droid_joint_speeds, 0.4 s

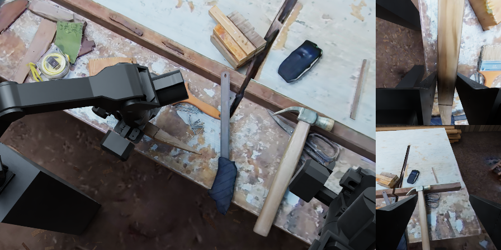R joints 0 70 74 -44 -1 1, 354 -309 281, 77 1 -64, 0 -100 -1, 86. L joints -38 108 82 -64 0 -131, 272 92 73, 0 0 -100, 100 5 0, 23. Camera 105 -142 1040, 22 15 -96, 56 -83 0

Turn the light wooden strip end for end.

[0.00, 0.00, 0.00, 0.00, 0.00, 0.00, 0.00, -0.01, 0.13, -0.27, 0.39, -0.01, -0.07, 1.00]
